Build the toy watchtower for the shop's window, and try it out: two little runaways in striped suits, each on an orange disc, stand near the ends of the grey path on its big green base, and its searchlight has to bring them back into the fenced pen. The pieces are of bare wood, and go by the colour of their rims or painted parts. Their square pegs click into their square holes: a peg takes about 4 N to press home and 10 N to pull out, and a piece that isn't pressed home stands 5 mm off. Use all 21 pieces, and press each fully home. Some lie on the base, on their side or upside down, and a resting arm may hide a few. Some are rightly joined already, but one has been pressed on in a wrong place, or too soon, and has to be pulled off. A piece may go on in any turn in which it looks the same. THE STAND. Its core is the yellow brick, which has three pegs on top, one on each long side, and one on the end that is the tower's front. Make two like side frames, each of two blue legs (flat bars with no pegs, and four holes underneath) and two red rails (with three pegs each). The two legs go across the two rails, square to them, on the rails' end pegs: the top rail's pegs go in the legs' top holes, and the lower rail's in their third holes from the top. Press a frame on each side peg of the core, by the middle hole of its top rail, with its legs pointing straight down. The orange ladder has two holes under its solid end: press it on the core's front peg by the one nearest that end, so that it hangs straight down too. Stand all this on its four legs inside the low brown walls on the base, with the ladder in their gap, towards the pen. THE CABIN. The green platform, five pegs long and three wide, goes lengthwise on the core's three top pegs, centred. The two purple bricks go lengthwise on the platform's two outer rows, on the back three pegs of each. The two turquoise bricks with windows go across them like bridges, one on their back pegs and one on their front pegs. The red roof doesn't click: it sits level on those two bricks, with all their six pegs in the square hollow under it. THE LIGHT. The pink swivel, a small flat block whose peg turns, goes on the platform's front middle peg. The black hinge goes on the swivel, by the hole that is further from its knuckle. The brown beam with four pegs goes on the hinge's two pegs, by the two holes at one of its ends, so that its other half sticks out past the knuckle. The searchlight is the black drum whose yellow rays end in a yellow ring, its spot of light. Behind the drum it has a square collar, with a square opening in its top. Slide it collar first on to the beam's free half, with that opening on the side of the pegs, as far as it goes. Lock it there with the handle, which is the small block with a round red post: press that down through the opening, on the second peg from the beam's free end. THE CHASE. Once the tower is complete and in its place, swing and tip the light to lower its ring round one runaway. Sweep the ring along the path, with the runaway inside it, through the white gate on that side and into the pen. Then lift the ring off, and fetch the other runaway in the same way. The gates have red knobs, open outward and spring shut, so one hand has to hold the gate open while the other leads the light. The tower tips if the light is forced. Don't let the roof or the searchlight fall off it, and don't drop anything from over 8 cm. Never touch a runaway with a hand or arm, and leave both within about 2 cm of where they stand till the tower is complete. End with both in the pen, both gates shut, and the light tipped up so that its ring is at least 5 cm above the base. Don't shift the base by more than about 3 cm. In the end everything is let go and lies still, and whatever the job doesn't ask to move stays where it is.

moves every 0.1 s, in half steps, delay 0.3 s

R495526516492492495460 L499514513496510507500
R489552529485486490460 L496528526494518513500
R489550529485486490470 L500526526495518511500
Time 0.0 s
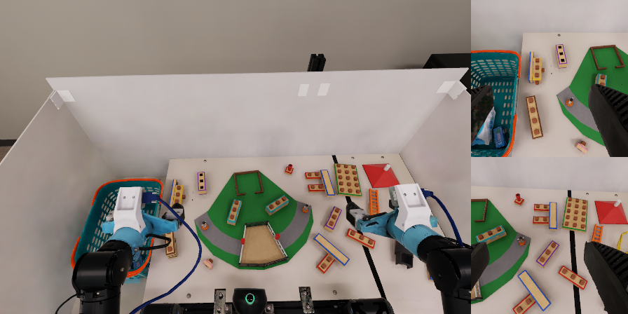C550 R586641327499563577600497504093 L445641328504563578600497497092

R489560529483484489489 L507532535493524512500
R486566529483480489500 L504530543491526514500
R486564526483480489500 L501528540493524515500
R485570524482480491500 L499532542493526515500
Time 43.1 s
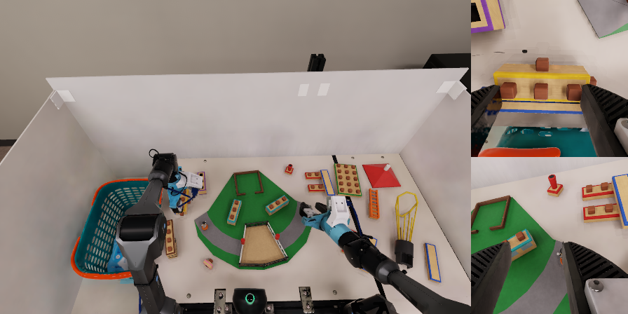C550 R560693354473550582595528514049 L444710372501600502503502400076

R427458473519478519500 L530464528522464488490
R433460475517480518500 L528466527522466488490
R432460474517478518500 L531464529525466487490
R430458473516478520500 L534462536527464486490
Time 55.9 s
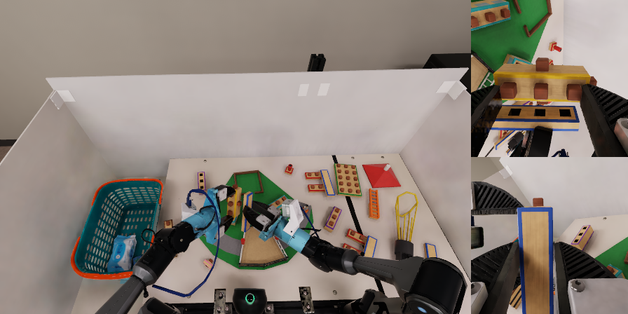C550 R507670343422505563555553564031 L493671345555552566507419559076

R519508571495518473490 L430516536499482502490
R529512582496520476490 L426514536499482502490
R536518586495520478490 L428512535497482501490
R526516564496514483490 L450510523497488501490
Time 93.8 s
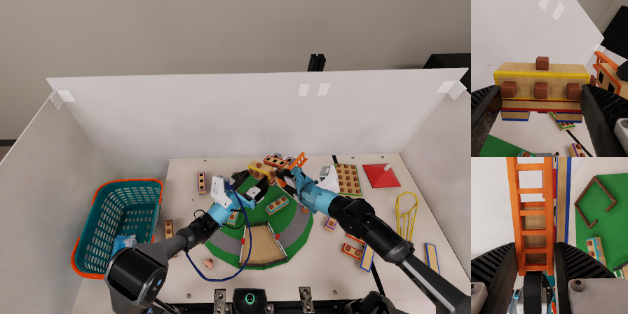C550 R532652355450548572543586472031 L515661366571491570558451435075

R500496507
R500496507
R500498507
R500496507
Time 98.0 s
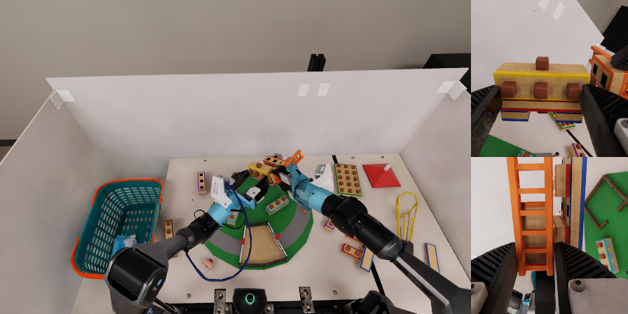C550 R529651358451545574539588473031 L515661366571491570558451435075

R499508502
R499508502
R501508503
R502506501
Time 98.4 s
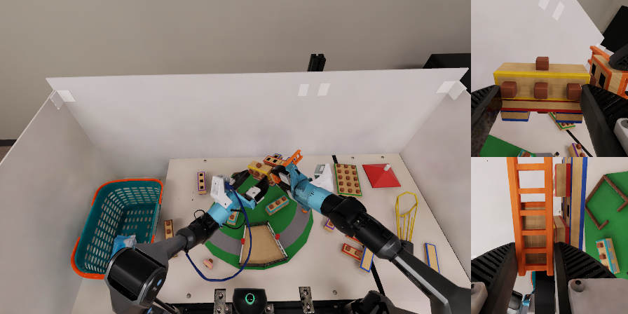C550 R528651358451545574539588473031 L515661366571491570558451435075

R502504501
hold
hold
hold
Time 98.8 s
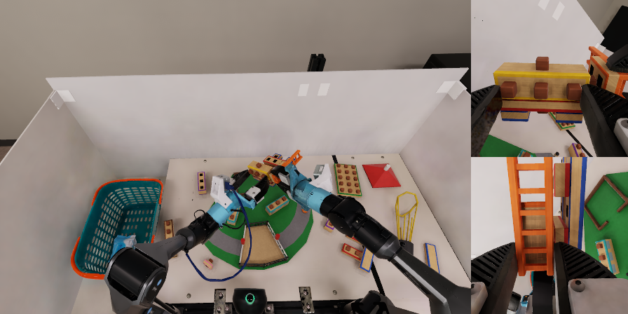C550 R528652358451545574540588473031 L515661366571491570558451435075

R506498499
R511496497501502503490
R515496495
R511496497
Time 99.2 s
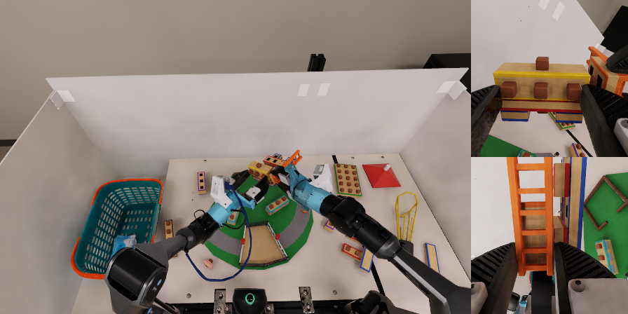C550 R528652358450545574540588474031 L515661366571491570558451435075

R506492501
R501492503
R499492502
R498494503
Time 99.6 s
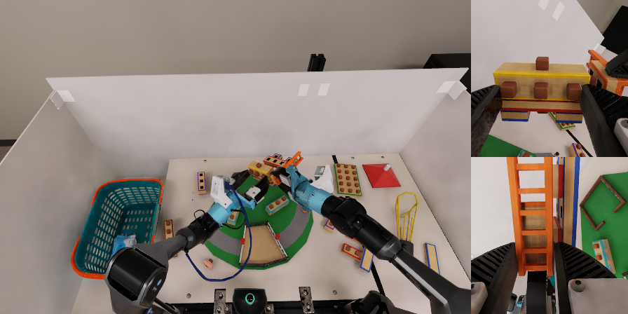C550 R529653358451546574540587473031 L515661366571491570558451435075

R496496502
R498496503
R499496502
R499496502
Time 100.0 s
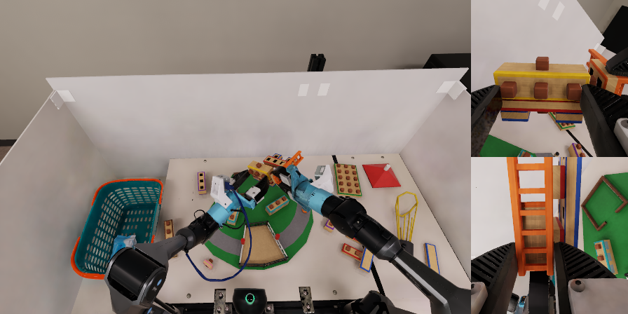C550 R529653358451545575539588473031 L515661366571491570558451435075

R499494502
R499496502
R499496502
R500496500
R498496499
R500496500
R500496500
hold
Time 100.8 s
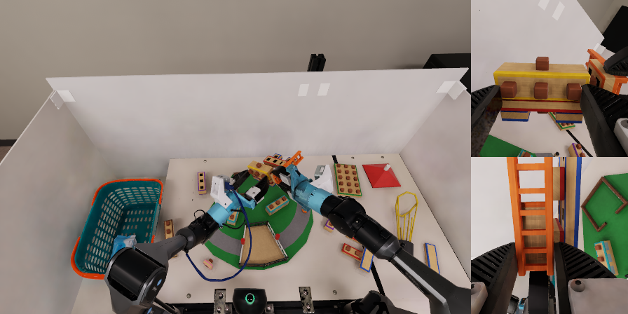C550 R529653359451545575539588473031 L515661366571491570558451435075

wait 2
R501496503
R500498504
R500498504
hold
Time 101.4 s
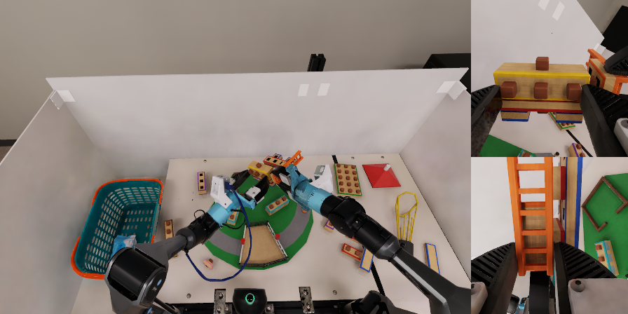C550 R529652359451545575539588473031 L515661366571491570558451435075

hold
hold
R499504502
R498504503
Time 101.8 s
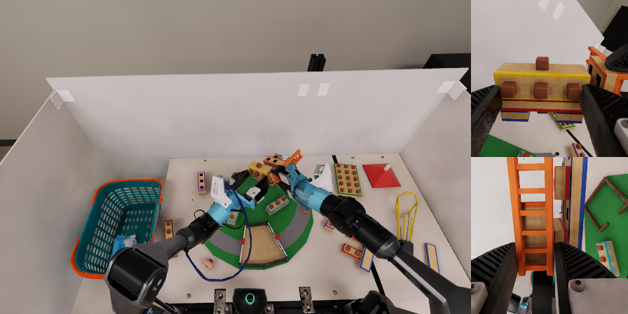C550 R529652359451544575539588474031 L515661366571491570558451435075

R498502503
R498502503500498500490
hold
R497500501
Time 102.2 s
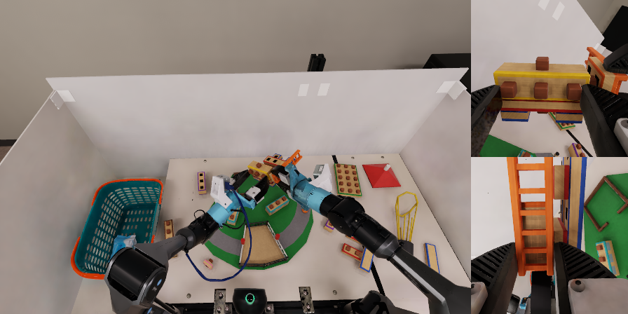C550 R528652359451545575540588474031 L515661366571491570558451435075

R496500502
R496500502
R493500503
R493502503
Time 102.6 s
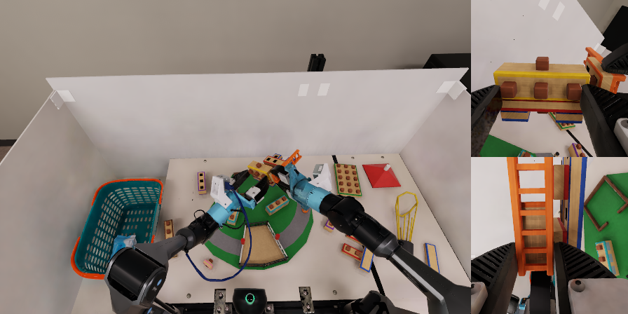C550 R528653359450545574540588474031 L515662366571491570558451435075

R495502504
R495500504
R496500502
hold
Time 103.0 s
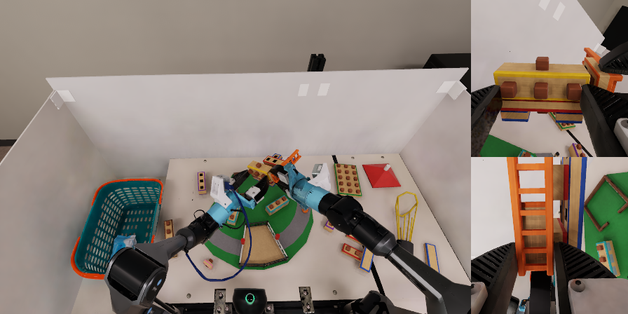C550 R528653360450545574539588473031 L515662366571491570558451435075

hold
hold
R491528504499502494490 L512492489503506499490
R481556504495506490490 L524486477506510499490
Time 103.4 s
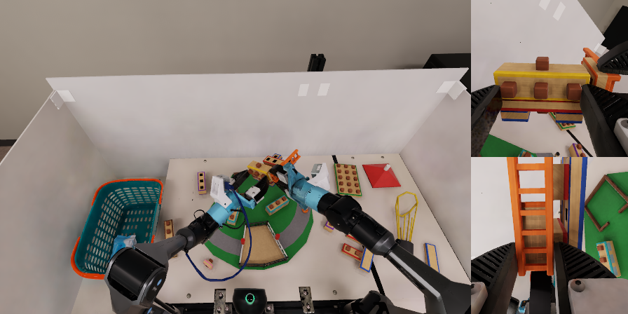C550 R527653360450545574539588473031 L515662366571491570558451435075

R482556503492506490490 L524486477506510499490
R491544504486500491490 L525482475508512498490
R499530506483494489490 L528474475509512496490
R506532506485488493490 L529470473511512497490
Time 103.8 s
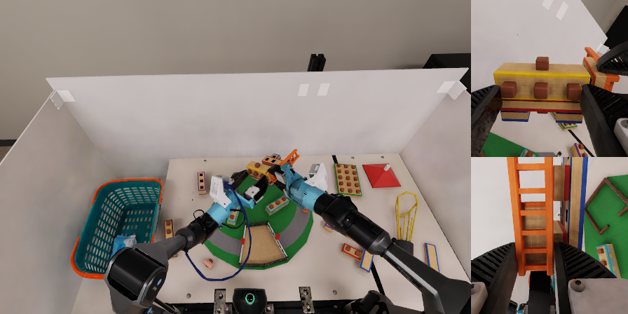C550 R526655361453545576540588473031 L514663367570492571559450437075

R510534504490486501490 L531468473511514497490
R500558493496496500490 L538464465514516497490
R494576487500506493490 L542460460515518495490
R492576486499510490490 L537460464515516495490
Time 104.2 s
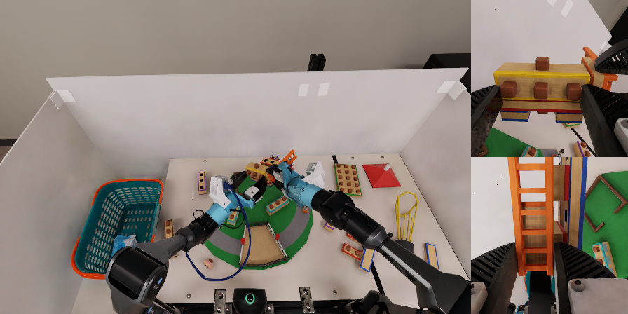C550 R526656362451549572542586470031 L514664367569494572560450438075

R500568493490500489490 L536456466514516492490
R500556496486492489490 L536450466515516491490
R507550504477484488490 L536448466515516491490
R497544501480490483490 L536446466515516491490
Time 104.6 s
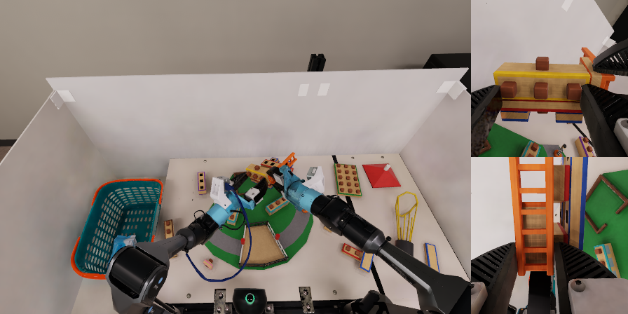C550 R526659362453545576538588471031 L514666367570496572561451438075

R487538494483496478490 L534446465517516492490
R495522492492502486490 L527450472519512493490
R501508491500500493490 L520454479518510495490
R504498490504498498490 L515456483517508496490
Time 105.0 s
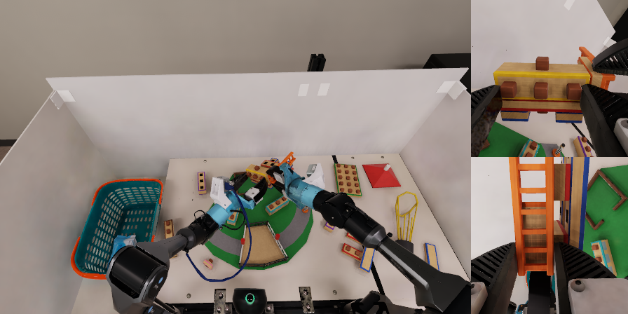C550 R526659363450549571540586469031 L514667367570497572560448440075

R504494490504498500490 L511462486515506498490
R505492492506498501490 L508468491513504499490
R505492492505498503490 L504476493510502499490
R505492492505500503490 L502480497507502500490
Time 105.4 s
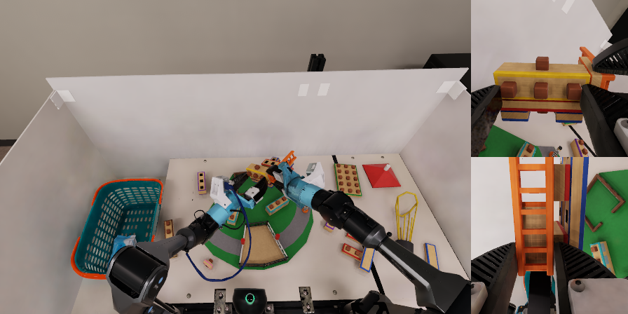C550 R526657362452549573541586469031 L514665367570494571559448438075

R505490492505500503490 L498484499
R505488492 L496490502504500500490
R507484493505500503490 L492496505
R507484493 L490498505
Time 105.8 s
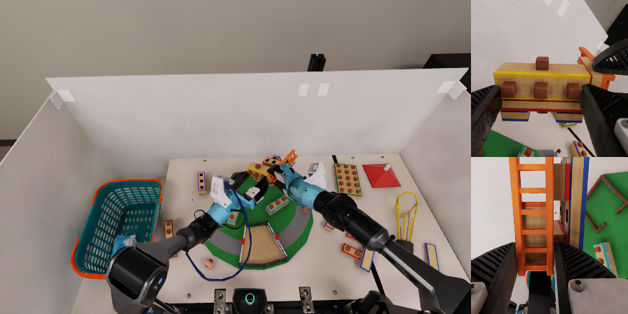C550 R527656362451547574541587472031 L515663367571493571558450436075

R504486493 L490498505
R503490495 L490500505
R503492495 L491502506
R503492495 L491504506
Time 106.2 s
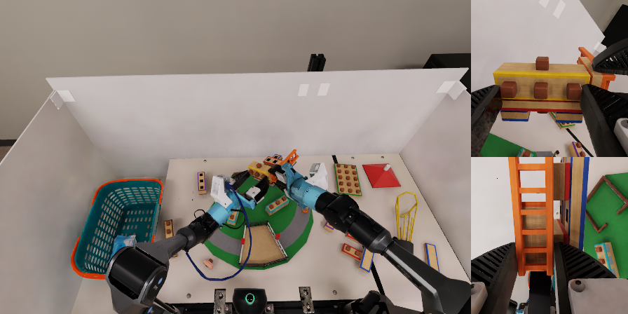C550 R527654361451546574540587473031 L515662366571491570558451435075

R503492495 L491502506
R502492497 L491504506
R502494497 L490504508
R501496498 L491504506
R501496498 L492506505
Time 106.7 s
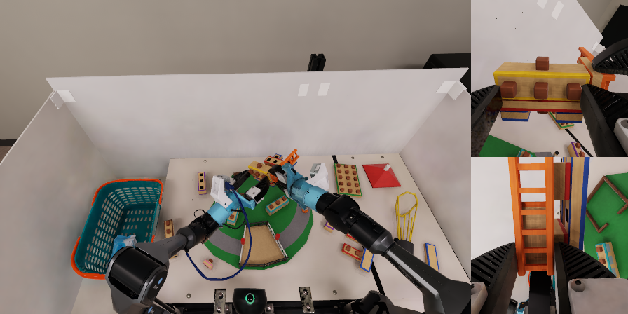C550 R527654361451545574540588473031 L516662366572491569557451434075

L494506506
L494506506
L494506506
L495506504
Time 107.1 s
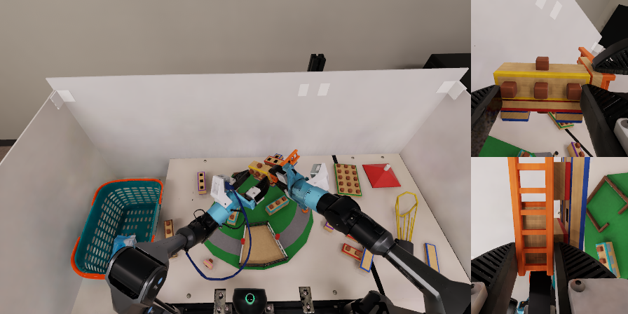C550 R527654360450545574540588474031 L516661366572490569557452433075

L495506504
L495506504
L495506504
L495506504
L495506504
L496504502
L496504502
L496504502
L496504502
L496506502
L498506503
L498504503
L498504503
R496502502 L500502500
R495502504 L502500497
R495502504 L502502497498498499516
R495502504 L504502498497498501516
R495502504 L491492492495496492514
R495502504 L486480482497496486500
R497502505 L486458491495490473500
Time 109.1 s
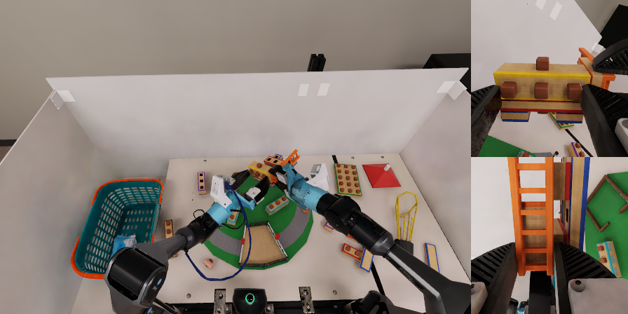C550 R527654360450545574539588473031 L515661366571490569558451434082

R499502506 L490440505496484462500
R499502506 L494430513494482454500
R499508502 L491422518494480449500
R500510500 L489420517494480449500
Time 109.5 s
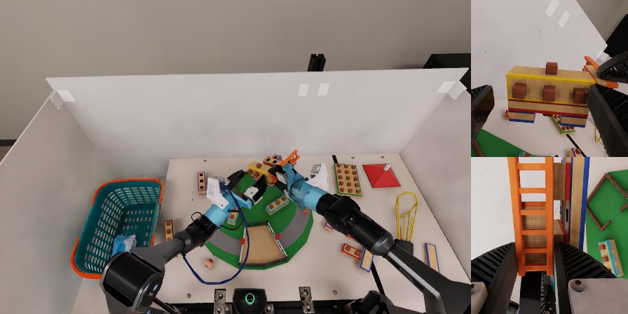C550 R527653360450544575538589473031 L512660366566489574558446440091

R497508501 L497428505495486452500
R497506501 L505436496494490454500
R498504499 L506442494494490454500
L507450493491490454500
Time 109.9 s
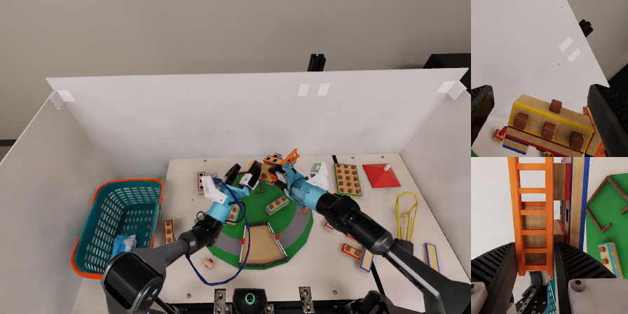C550 R527653361450544575540588474031 L506651372548480586550426455091

L506454490488490455500
L509464486485490455460
L512470484485490455460
L515480483483492459460
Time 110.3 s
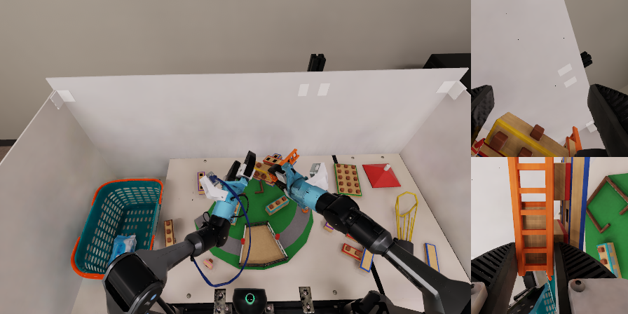C550 R527654361451545575540588474031 L504647373535477591536414465091

L516488482482492461469
L521494478480492461482
L526498474480492461493
L531504470478494463500
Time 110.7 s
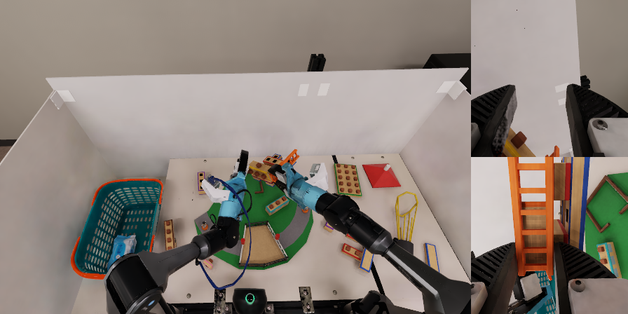C550 R527654361451545575539588473031 L503645373521482596517404478040

L532508468477494465500
L536518466474494467500
L538524462473496469500
L540530459472498473500
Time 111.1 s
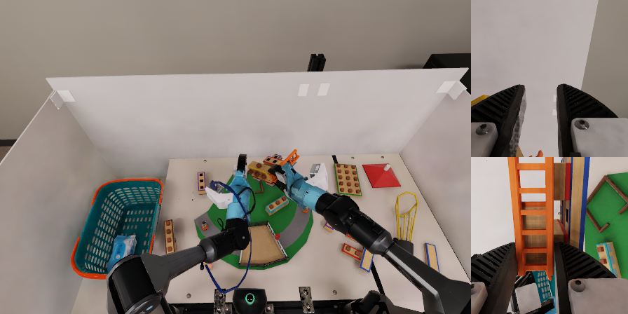C550 R527654361451545575540588473031 L504647370510494599492400495028

L540532459474498477500
L538526465480500483500
L535520470486500489500
L533514474489502491500
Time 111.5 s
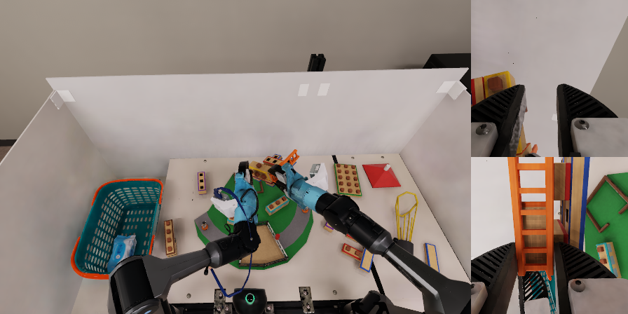C550 R527654361451545575540588473031 L506652366506511599472405512028

L532510475493504493500
L531508477494504494500
L531506477496504495500
L533506478494504494500
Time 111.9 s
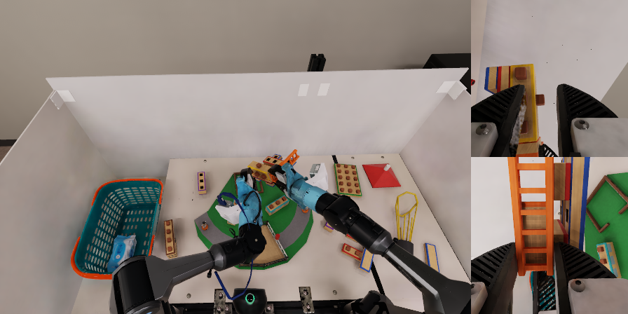C550 R527654361451545575540588473031 L508656363504519598465408519028

L533506478494504494500
L528502482
L526498485
L525494487503506502500
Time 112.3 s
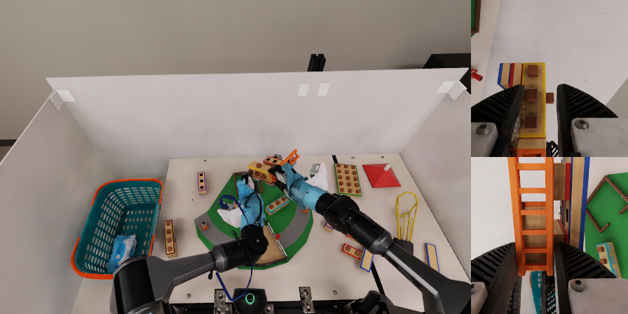C550 R527654361451545575539588473031 L509658361504524597460411524028

L525492487505506503500
L526492488505506503500
L520492491503506502500
L512492496
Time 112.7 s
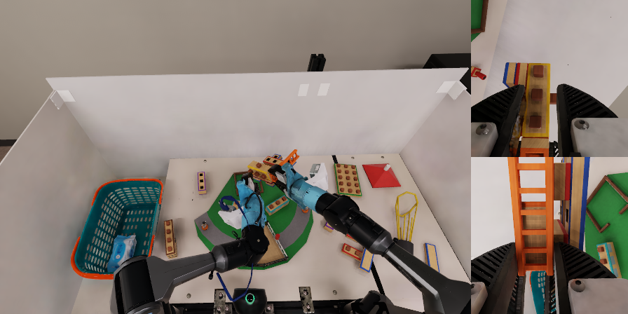C550 R527654361451545575539588473031 L510659360504526596459412525028

L506492499
L503494499
hold
hold
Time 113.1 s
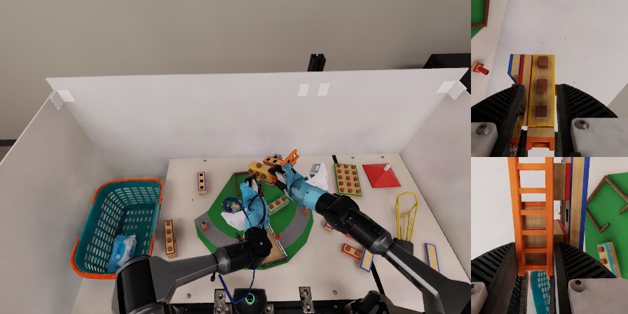C550 R527654361451545575539588473031 L512659359506525596460412526028

hold
hold
L499506513
L500512523501498503500
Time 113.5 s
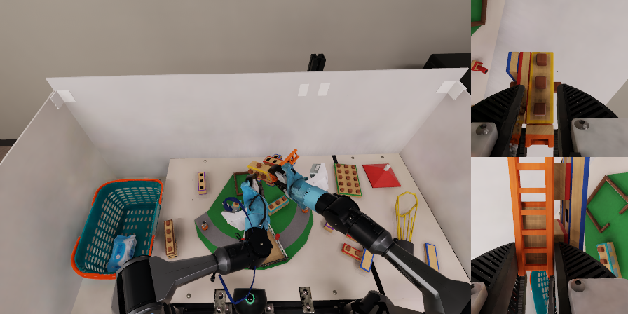C550 R527654361451545575539588473031 L513658359507525597460412525028

L501514529
L502516527
L504512524
L505510522
L505508522
L505508522
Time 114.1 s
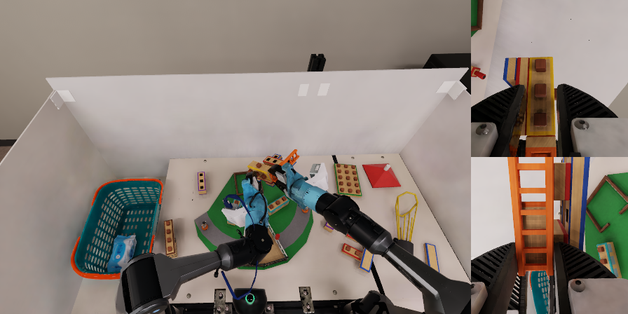C550 R527654361451545575539588473031 L512660363505524597463410524028

L504508517
L506508513
L504508512
L504506509
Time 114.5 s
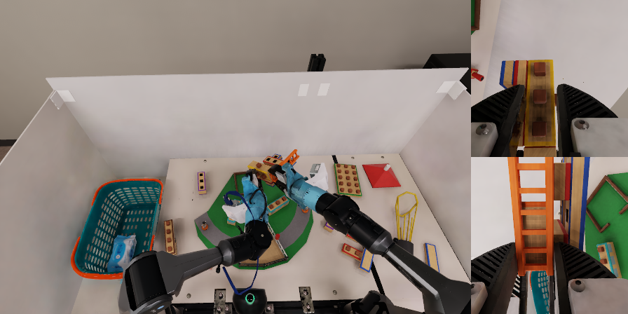C550 R527654361451545575539588473031 L513661365505524597463410524028

L503506507
L504504505
L504504505
L504504505498502496472
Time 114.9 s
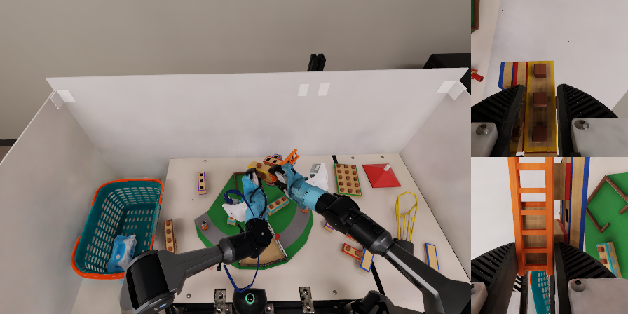C550 R527654361451545575539588473031 L513661367505524597463410524028

L502504504498502496472
L503504502498502499486
L502502501498500499488
L500502500500500500488
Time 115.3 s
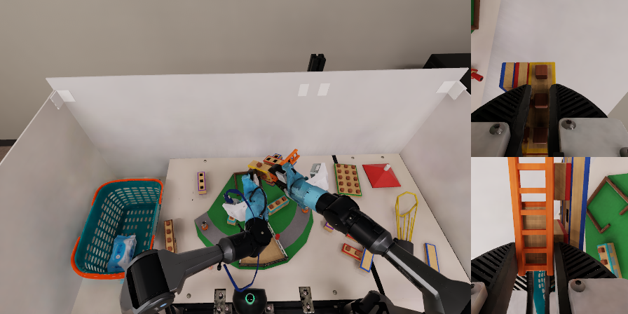C550 R527654361451544575539588474031 L513661367506524597462411524014

L500502500500500500488
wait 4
R498504499498498499515 L500500500
R498506496498498499515 L500498500
R507498485498498499512
R519492477 L496492500
